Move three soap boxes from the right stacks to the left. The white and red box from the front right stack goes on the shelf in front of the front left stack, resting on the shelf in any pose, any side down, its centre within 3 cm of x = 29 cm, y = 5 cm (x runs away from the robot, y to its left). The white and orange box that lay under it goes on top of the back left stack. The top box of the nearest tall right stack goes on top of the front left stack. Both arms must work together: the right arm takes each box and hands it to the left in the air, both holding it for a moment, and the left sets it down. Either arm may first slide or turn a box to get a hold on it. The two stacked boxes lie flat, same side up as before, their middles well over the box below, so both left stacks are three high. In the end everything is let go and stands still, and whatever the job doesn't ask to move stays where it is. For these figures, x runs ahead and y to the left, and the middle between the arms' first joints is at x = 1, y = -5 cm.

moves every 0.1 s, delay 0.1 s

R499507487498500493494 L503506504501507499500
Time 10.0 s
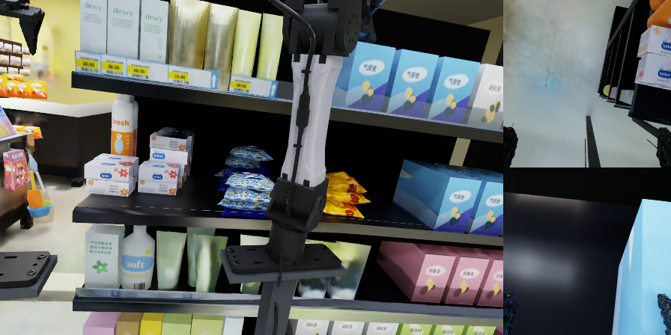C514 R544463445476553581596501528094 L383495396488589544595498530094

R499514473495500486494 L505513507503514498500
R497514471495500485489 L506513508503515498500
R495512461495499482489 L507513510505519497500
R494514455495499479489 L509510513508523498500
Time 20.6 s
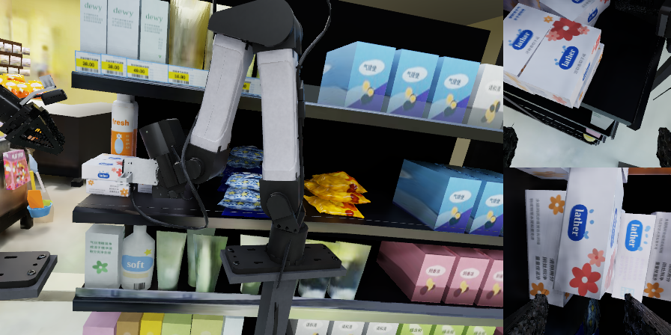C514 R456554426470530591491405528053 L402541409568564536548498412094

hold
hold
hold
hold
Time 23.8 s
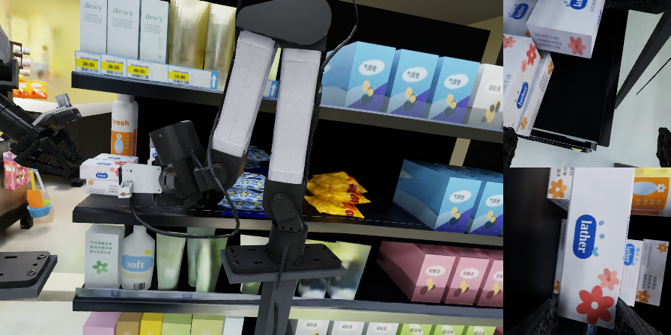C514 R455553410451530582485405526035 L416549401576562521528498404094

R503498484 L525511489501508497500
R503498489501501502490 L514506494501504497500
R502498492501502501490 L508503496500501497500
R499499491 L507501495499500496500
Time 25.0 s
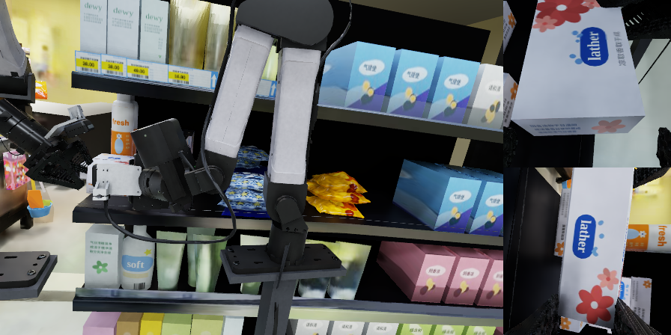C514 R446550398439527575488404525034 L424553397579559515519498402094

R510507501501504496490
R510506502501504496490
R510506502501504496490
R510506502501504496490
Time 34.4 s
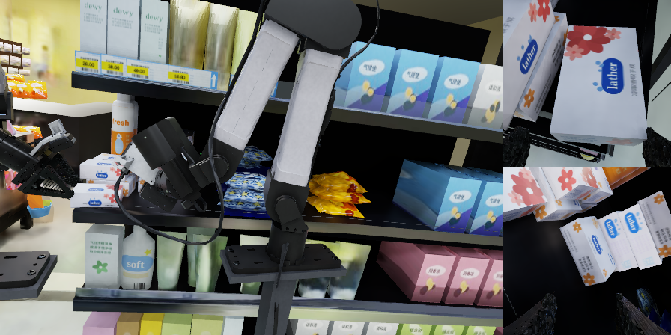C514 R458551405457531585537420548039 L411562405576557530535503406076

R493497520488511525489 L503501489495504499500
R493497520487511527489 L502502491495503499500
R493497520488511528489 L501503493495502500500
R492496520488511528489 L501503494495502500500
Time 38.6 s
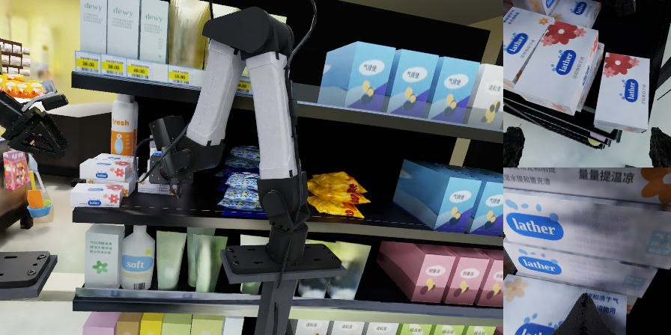C514 R453558442471539587595501531000 L403543410569562536545502411085

R508528491485499492500 L499497496496497500500
R511533487485499492500 L498497497498498501500
R514532483484498490500 L498497498
R515530481483498489500 L498497498
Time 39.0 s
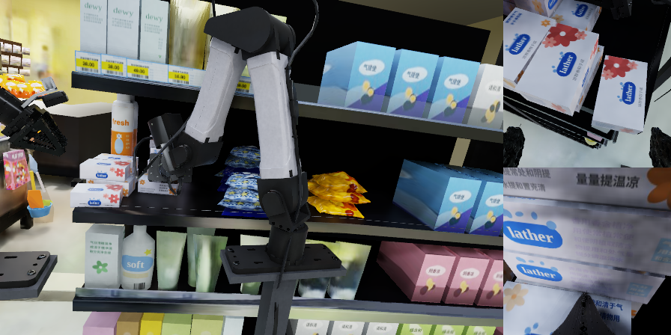C514 R452558444471542586595504530000 L403542409569563536547499411085

R517530479483497489500 L498497498
R519530477485497489500 L498497499
R520530475487498489500 L498498499
R522530474488498489500 L498499500
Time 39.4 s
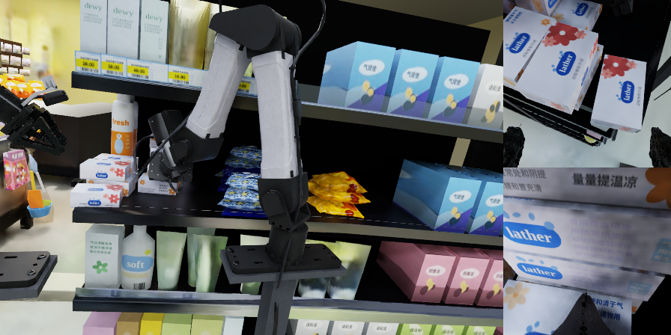C514 R452558443471546584595506530000 L403541409568564536547499412085

R524530473489498489500
R526530473489498488500
R526530472490498488500
R526531471490498488500
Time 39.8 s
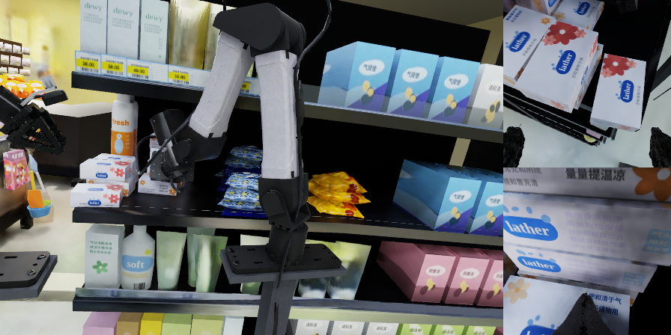C514 R453558442470547583595507531000 L403541409568564536547499412085

R526531471490499488500
R526531471490499487500
R526531472490499487500
R527530472491499487500
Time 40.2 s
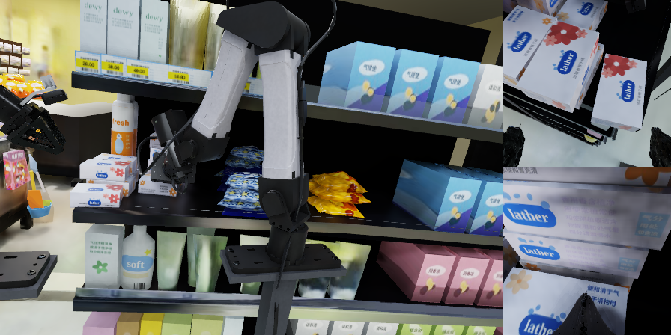C514 R454558439469547582595508531000 L403541409568564536547499412085

R528530472491499487500
R529530472491499487500
R529530473491500487500
R530530473491500487500
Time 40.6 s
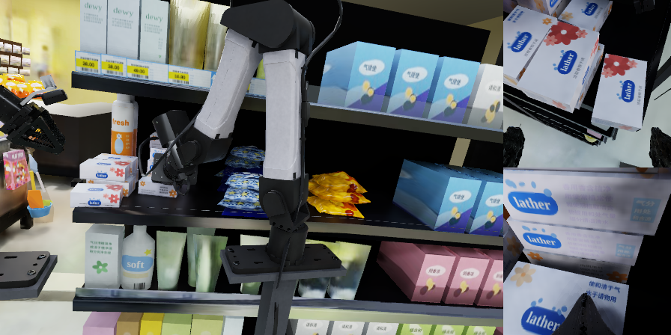C514 R456558437468548582594509532000 L403541409568564536547499412085

R530530473491500486500
R530530473492500486500
R529530476492500486500
R528530479492501486500
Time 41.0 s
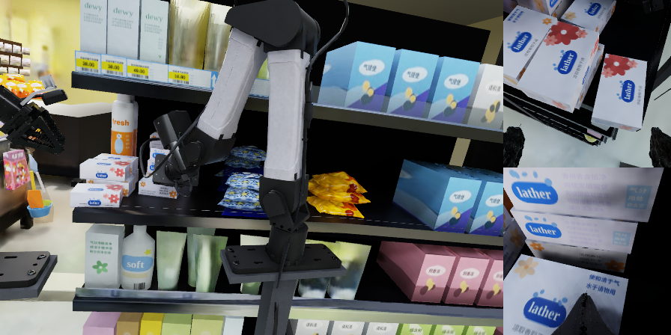C514 R457558434467548582594509532000 L403541409568564536548499412085

R525527485496501487500
R524524489500501488500
R522517491499501488500
R520511493498501488500
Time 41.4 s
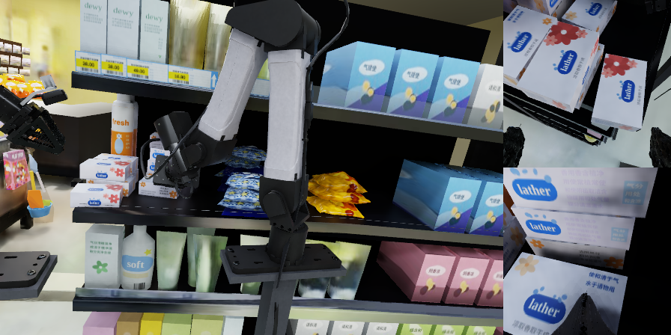C514 R457558433467547582594510532000 L403541409568564536548499412085

R519509494498501487500
R518505494500501488500
R516502495503501490500
R515499496505502492500
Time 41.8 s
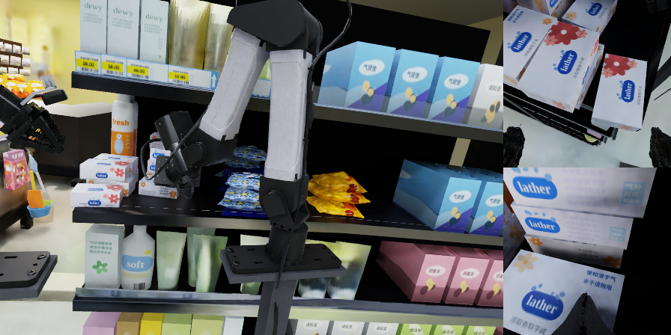C514 R458558433468547582594507533000 L403541409568564536548499412085

R514496497506503494500
R513493496507502496500
R510493495506494498540
R509495495504487499540
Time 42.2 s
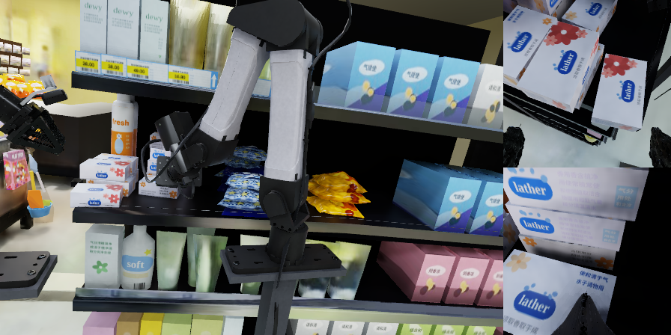C514 R459558433469546584594502533008 L403541409568564536548499412085

R506495494502480501540
R501493494500476502540
R496494491499472502540
R492494488499469503526
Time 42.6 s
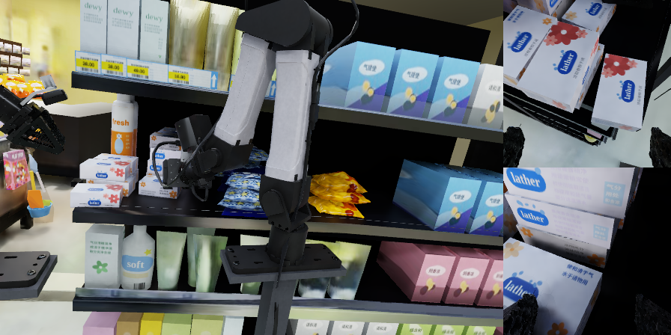C514 R463558434458546578589502546075 L403541409568564536548499412085

R491496485499468503511
R491497482499467502500
R490496481500474502500
R491495482501482502500
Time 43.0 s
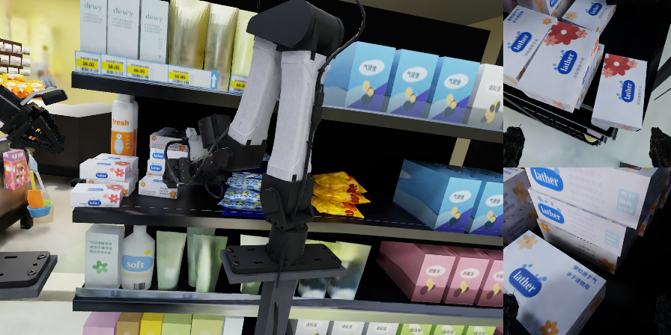C514 R463558434441547565576506565093 L403541409568564536548499412085

R493497483501488501500
R497497487501492501500
R499497489501495501500
R500498491501496501500
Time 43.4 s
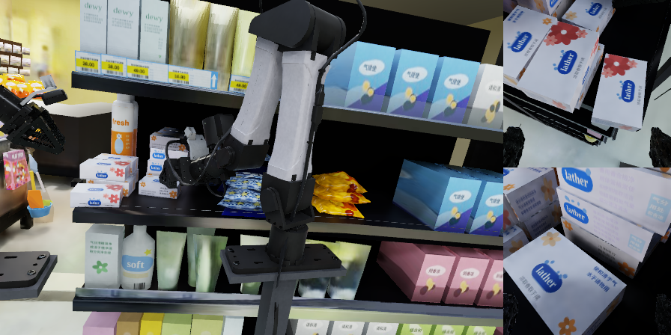C514 R460557432433546559569507572093 L403541409568564536548499412085

R501498493
R500498496
R500498498
hold
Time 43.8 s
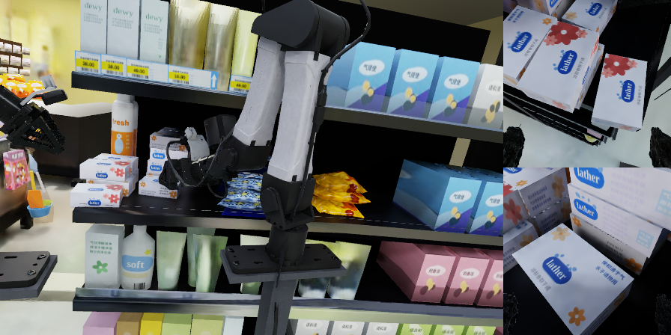C514 R461557430432546557566507574093 L403541409568564536548499412085

hold
hold
hold
R496508502501495496500
R492515503501490493500
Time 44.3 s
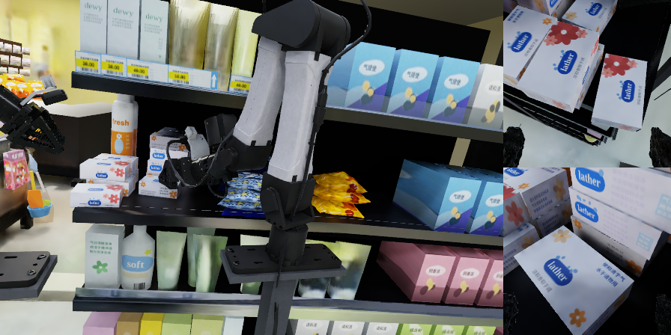C514 R460557430431545557566506575093 L403541409568564536548499412085

R482516510501491494500
R472513518500494496500
R475505516501497498500
R483501510
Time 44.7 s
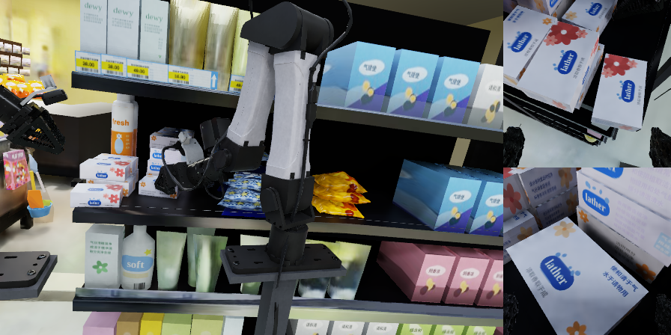C514 R456561432430548552561503579093 L403541409568564536548499412085

R491504500
R494507497
R495507492
R497508488
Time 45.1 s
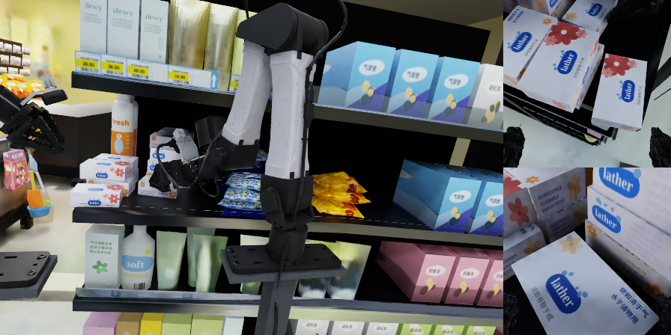C514 R453560432428547551559502581093 L403541409568564536548499412085

R501509483499498498500
R504509482499496498500
R504506484500495498500
R501502488501495499500
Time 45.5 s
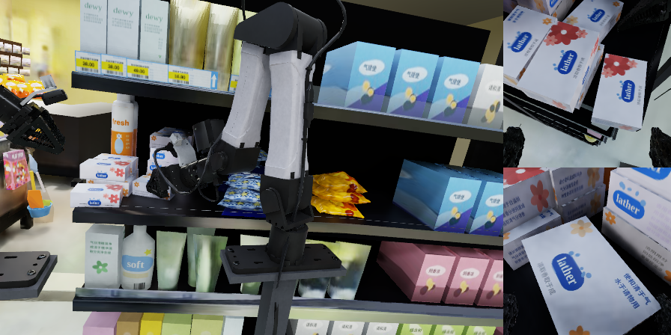C514 R454562427428549549557501582093 L403541409568564536548499412085

R498499488501494500500
R498499487501494500500
R498499486500493500500
R498499486500492500500
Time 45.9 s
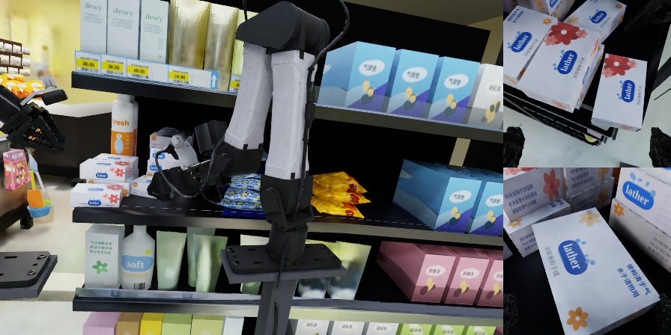C514 R455562425426549547554500584093 L403541409568564536548499412085

R497500486500492500500
R498501487499492500500
R497501490499494500500
R497500492499495500500
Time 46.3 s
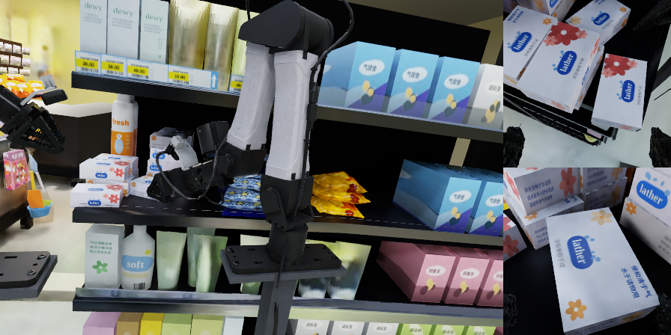C514 R455562422424548544549499587093 L403541409568564536548499412085

R497501494499497500500
R498501495498497500500
R498501496
R499502496
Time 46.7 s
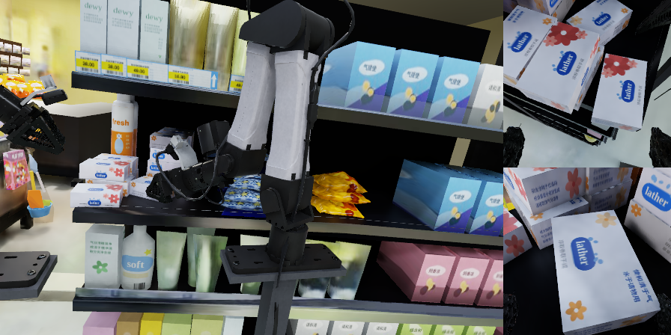C514 R455561421423548543548499588093 L403541409568564536548499412085

R499502496
R500503497
R500503498
R501503499
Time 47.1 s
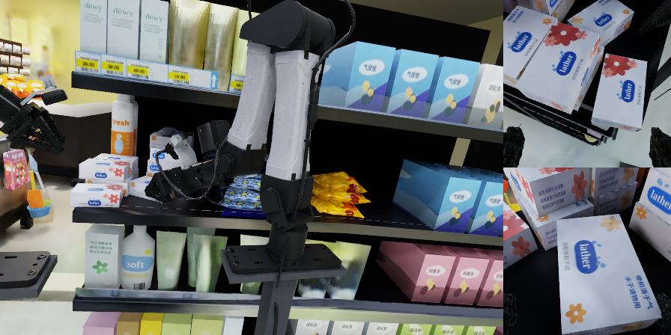C514 R454561421422547541546499589093 L403541409568564536548499412085

R501503499
R501503500
R501503500
R501502500
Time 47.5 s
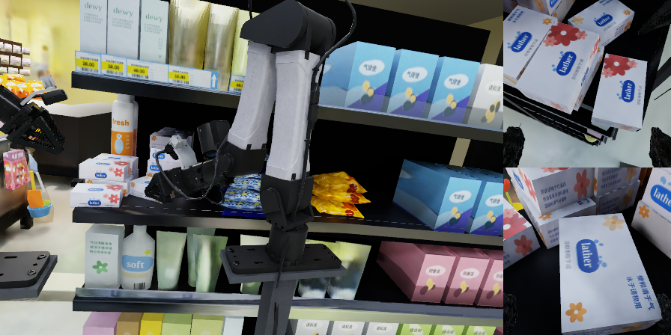C514 R454561420422548540546500589093 L403541409568564536548499412085

R500502500
hold
hold
R500499502
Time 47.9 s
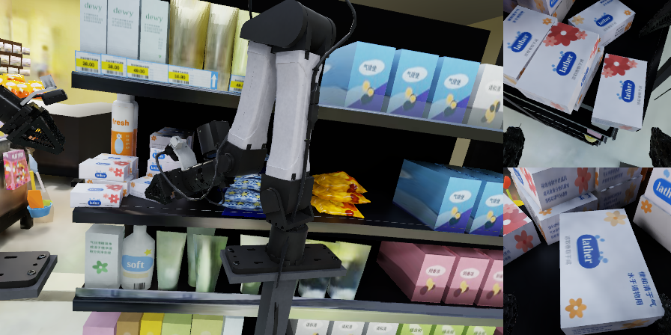C514 R454562420422549540546500589093 L403541409568564536548499412085

R499499502
R499499502
R499499502
R500499502
R499499502
R499499502
R499499502
R500501509500494497500 L500500499500500500509
R501503516499487494500 L500500500500500500509
R499504514499487495494 L500500500500500500505
R498510503498490496494
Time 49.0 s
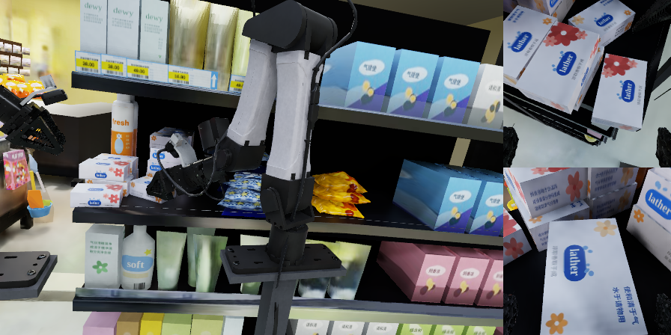C514 R454560425422549538543498590092 L403541409568564536548499412093

R498517488496492496489
R499518488495494496489
R498511491497495497489
R498508493498496498489
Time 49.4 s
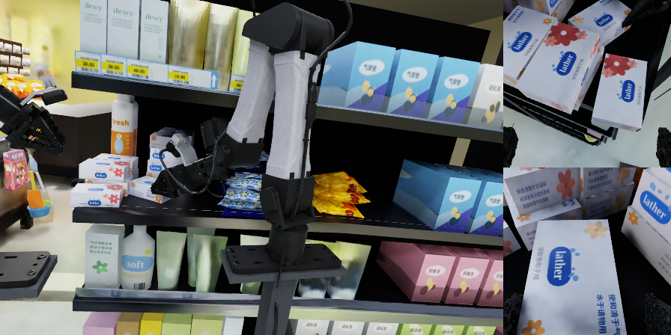C514 R454562426421551534539498592077 L403541409568564536548499412094

R498507494498497498489
R499506495498497499490
R499506496498498499495
R500506496498498498500
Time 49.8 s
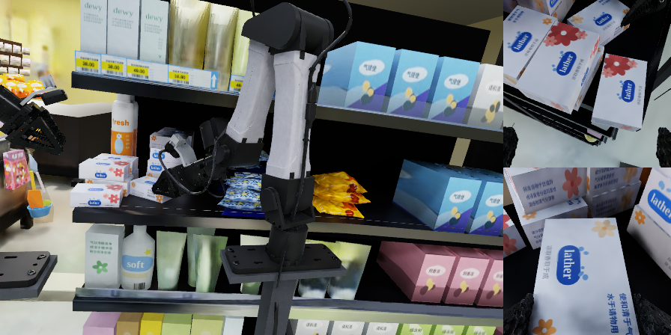C514 R453562425421552532537499593063 L403541409568564536548499412094

R500505497
R500503498
R499502498
R499502498499499500494
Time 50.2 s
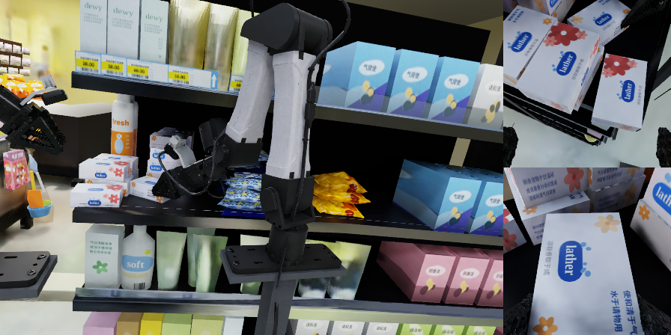C514 R453563425421553531536499593062 L403541409568564536548499412094

R500501498499499500494
R500501498500500500489
R500501498500500500491
R505493490499500500491
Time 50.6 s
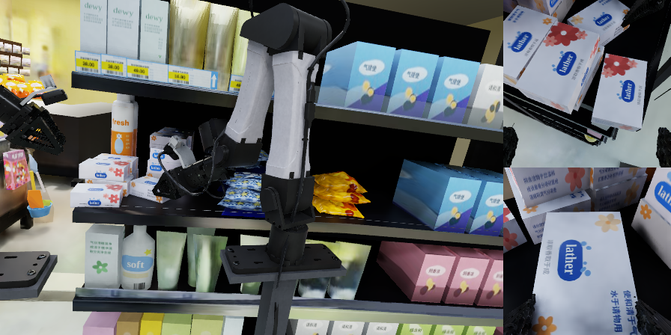C514 R453564425421553531536499593056 L403541409568564536548499412094

R510485482499500500493
R514484474502496501494 L513507494504501499500
R516485472506493502494 L525514489508503499500
R515490474508491502504 L536520485512505498500
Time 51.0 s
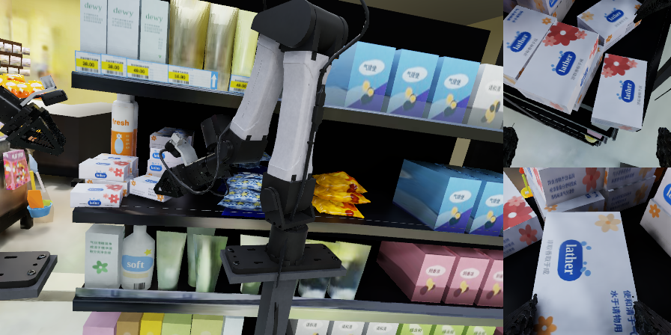C514 R455561420421554529534499594054 L404542408568563536548499412094

R510493481507493502500 L527512493513504499500
R506490488509492502500 L527511498515506501500
R502489492510491502500 L530512498516507501500
R503489492511489502500 L539516493516509501500
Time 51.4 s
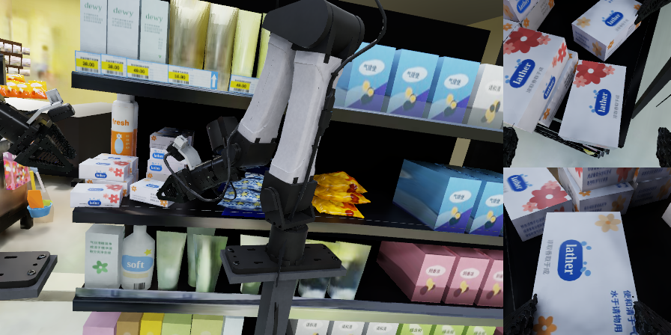C514 R458561414419554524525495597054 L413548403571559538544505410094

R503490493509491502500 L529511496514507501500
R505491491510491502500 L528510501513507502500
R506491490510490502500 L531510503513508503500
R508492487511489501500 L541514499512511503500
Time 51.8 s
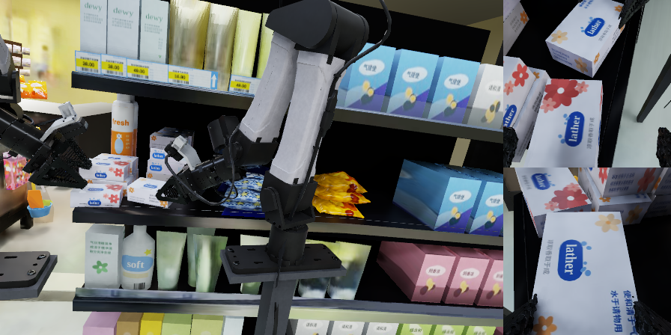C514 R458560411417552519515489598054 L423552400574556537536515408094

R507492491509491502500 L531510500510507502500
R508493489508491502500 L527508502510506502500
R509495489507492502500 L525506502510506503500
R509495488507492502500 L528506500509507503500
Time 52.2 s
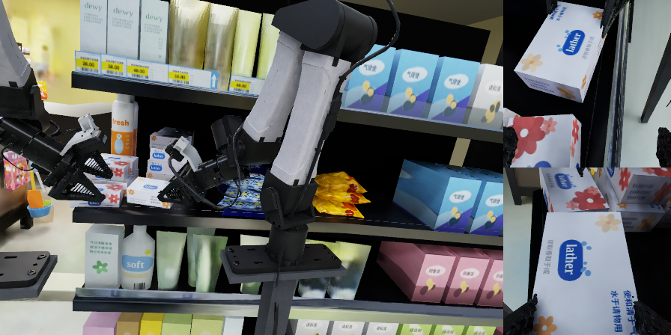C514 R459559408415551514505482598054 L434556398576555533525522406094

R508495488507492502500 L524506499508506503500
R507495490506494502500 L518507501507503504500
R507495492505495502500 L513506502506502504500
R508496491505495502500 L507505503505500504500
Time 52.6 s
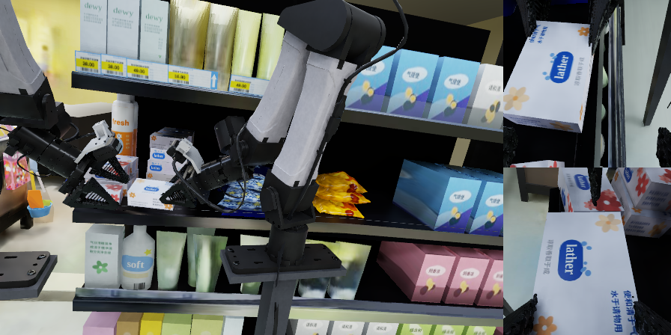C514 R460559405414551510498477597054 L442557396579554529517526405094

R508496490505494502500 L502504504504499503500
R509497488506494502500 L500504502503499503500
R508497488506493502500 L500504501503499503500
R509497488505493502500 L500504500502499503500
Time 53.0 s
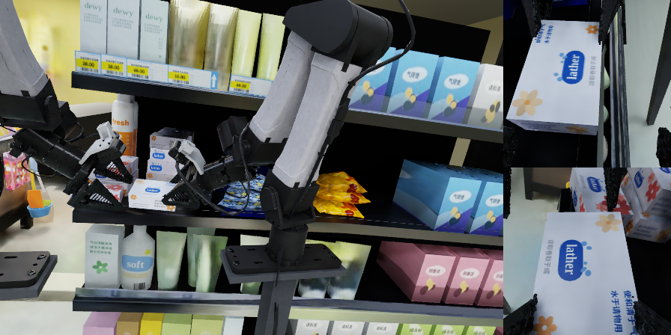C514 R462558403414550507492473596054 L444558397579554530516528405094

R508497489505494502500 L500504500502499503500
R507497491504496502500 L500503501
R505498493502497501500
R504499495
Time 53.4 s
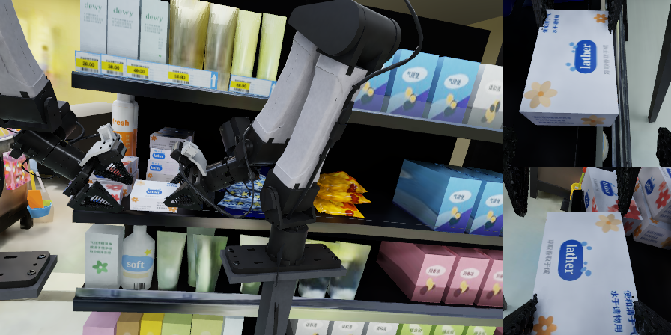C514 R463558401413550505487469594054 L444558397577556531517529406094

R504498496
R503496498
R503496499502500503500
R502497499
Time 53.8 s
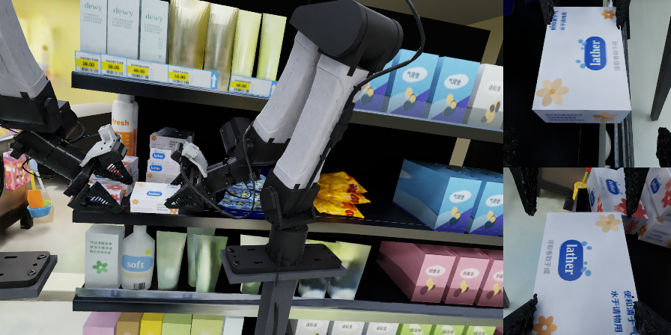C514 R464558400414550504486469594054 L443559397577556532517530406094

R502499498
R500498500
R499496502
R499498502
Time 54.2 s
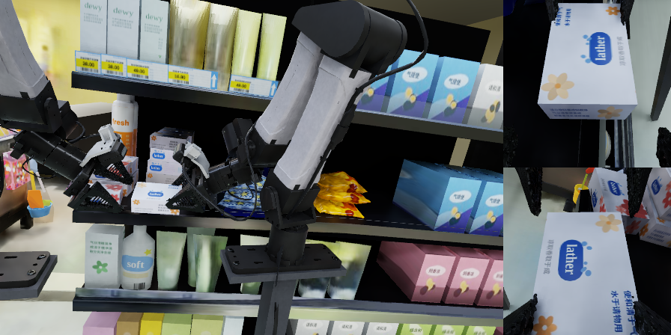C514 R464558399413550503486469594054 L443559397577556532517530406094

R499498502
R499498502
R499498502
hold
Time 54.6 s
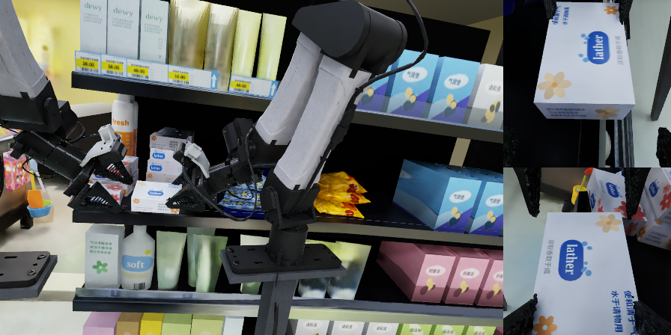C514 R464558400413549504486468594054 L443559397577556532517530406094

hold
hold
L508500501500500500494
L514500502500500500494
L516500505500500501494
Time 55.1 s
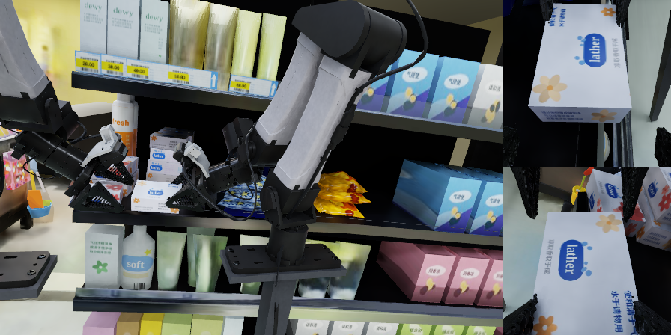C514 R464558400413549504487468594054 L445559396577556530516530406090

L508499508
L505499510501497501489
L504499510501497501490
L506500509502498501494
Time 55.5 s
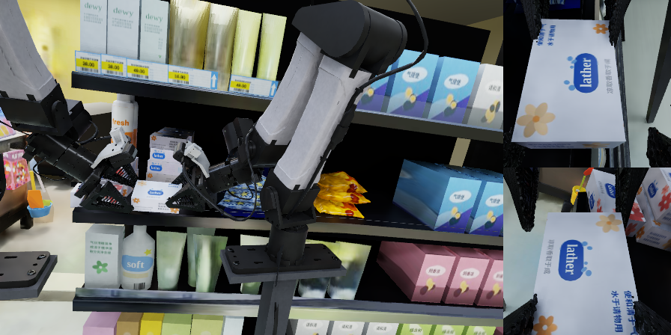C514 R464558400413549504487468594054 L449559396577556529514529405079

L507500508
L507501508
L506501508
L503501508501498501494
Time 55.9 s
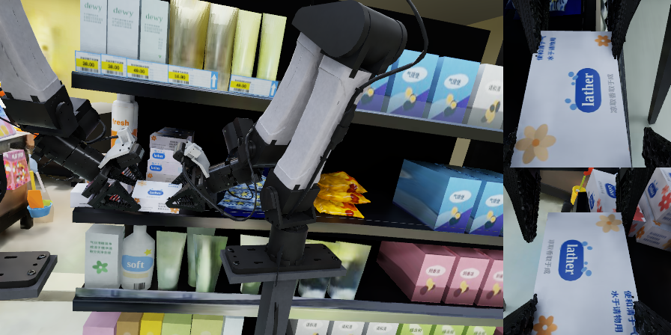C514 R464558400413548504487468594054 L452558397577556529514530405075

L500501507500497501494
L499502506500498501493
L499502505500498501495
L499502504
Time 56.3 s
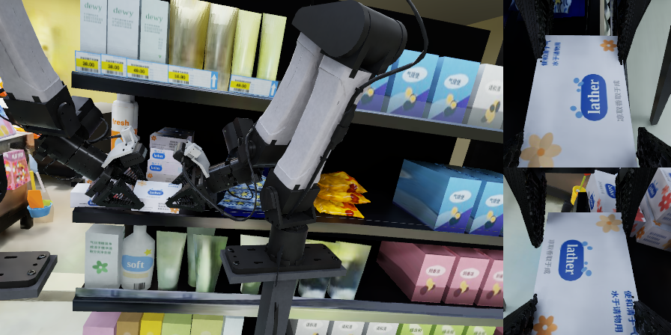C514 R464558400413548504486468594054 L453558398577556530515530406067

L499503503
L499503503
L499502502
L500502502500500500494
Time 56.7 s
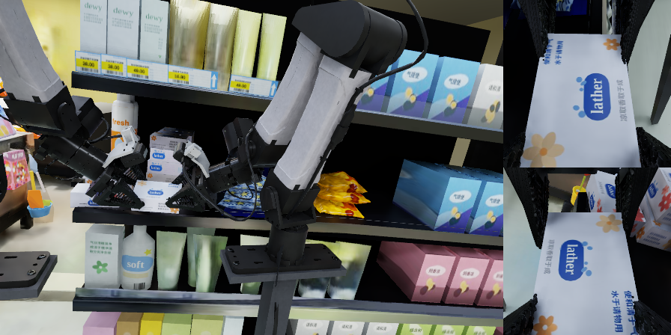C514 R464558400413548504486468594054 L453558398576557531516530406065

L500501502500500500494
L500501501500500500490
L500501499499500500493
L500501499499500500494
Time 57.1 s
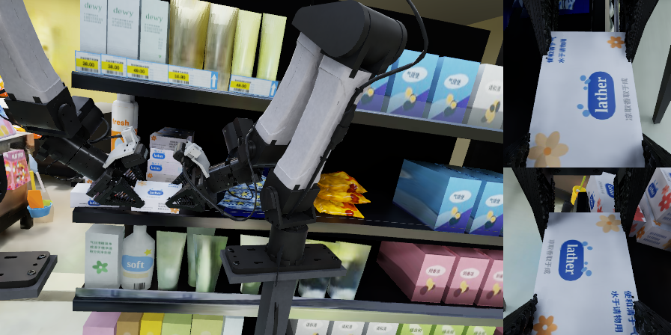C514 R464558400413548504486468594055 L453559399576557532516531406058

hold
hold
hold
R500500500500500500531 L500500499499500500504
R500500500500500500531
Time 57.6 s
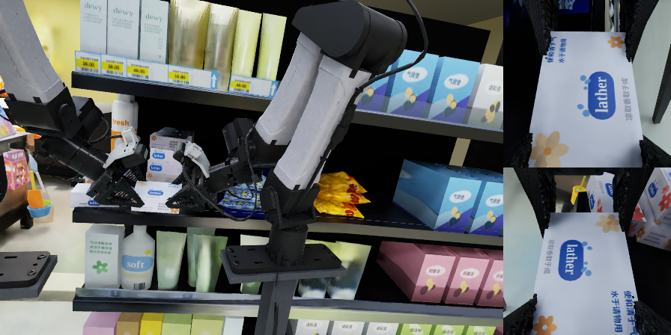C514 R464558400413549504487468594061 L453559399576557532516531406056

R500500500500500500519
L501497501
L501496501
L501496502
